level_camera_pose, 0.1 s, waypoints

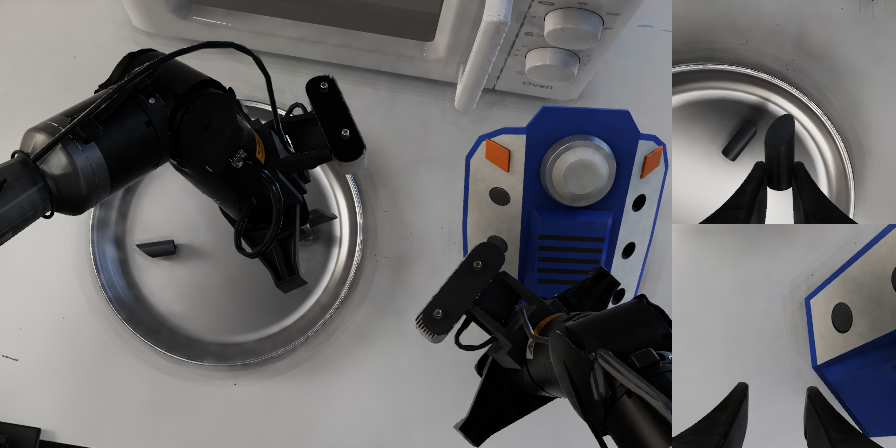R 143 792 72, -9 99 10, 68 -1 73, 29. L -36 788 180, 30 94 -13, 31 -23 -92, 12. Camera 893, 0 98 22, 100 0 0
R536698268491599510568499573029 L491697295530594487531477408012

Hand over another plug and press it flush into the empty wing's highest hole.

R532696268479598506572511568030 L494692293536592484518476405007
